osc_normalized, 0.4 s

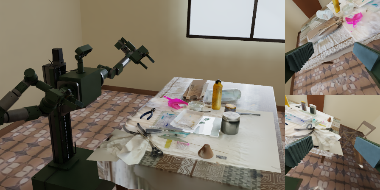R 341 -466 221, 93 2 -38, 14 -95 28, 86. L 418 471 228, 77 -1 -63, -33 -86 -38, 86. Base. Head 0 40. Camera 1148 -1687 799, -32 88 -34, 94 34 0

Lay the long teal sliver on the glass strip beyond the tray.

[0.000, 0.000, 0.000, 0.000, 0.000, 0.000, -1.00, 0.000, 0.000, 0.000, 0.000, 0.000, 0.000, -0.99, 0.119, 0.041, 0.000, 0.000, 0.000]
